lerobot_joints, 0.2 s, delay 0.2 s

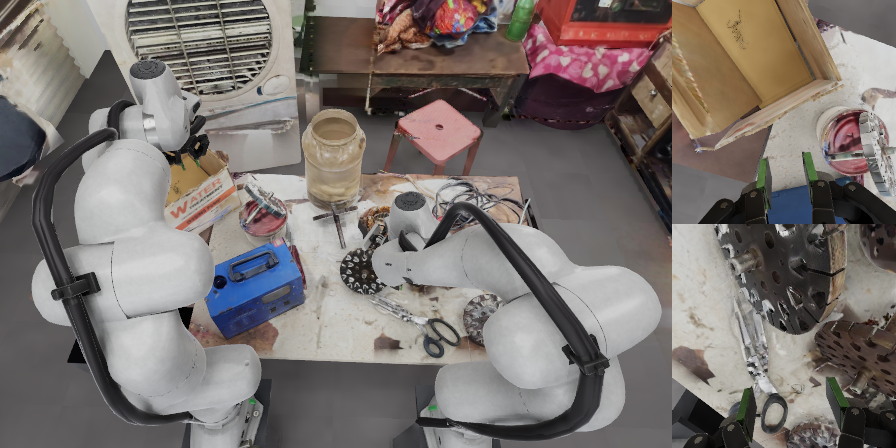R joints 4 -11 21 -156 -1 140 -37, 345 -166 124, -6 -12 -99, 89 -45 0, 68. L joints 12 -3 2 -118 2 124 -11, 563 441 335, 16 7 -98, 42 -91 0, 34. Camera -173 37 1170, 55 0 -83, 3 -100 2
{"right_j1.pos": 3.5, "right_j2.pos": -10.5, "right_j3.pos": 20.8, "right_j4.pos": -155.9, "right_j5.pos": -1.2, "right_j6.pos": 140.1, "right_j7.pos": -37.0, "right_grip.pos": 78, "left_j1.pos": 11.7, "left_j2.pos": -3.2, "left_j3.pos": 1.8, "left_j4.pos": -117.7, "left_j5.pos": 2.4, "left_j6.pos": 124.3, "left_j7.pos": -11.5, "left_grip.pos": 38}

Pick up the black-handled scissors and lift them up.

{"right_j1.pos": 4.0, "right_j2.pos": -12.4, "right_j3.pos": 20.4, "right_j4.pos": -165.8, "right_j5.pos": -1.4, "right_j6.pos": 148.3, "right_j7.pos": -38.1, "right_grip.pos": 77, "left_j1.pos": 11.7, "left_j2.pos": -3.2, "left_j3.pos": 1.8, "left_j4.pos": -117.7, "left_j5.pos": 2.4, "left_j6.pos": 124.3, "left_j7.pos": -11.5, "left_grip.pos": 39}
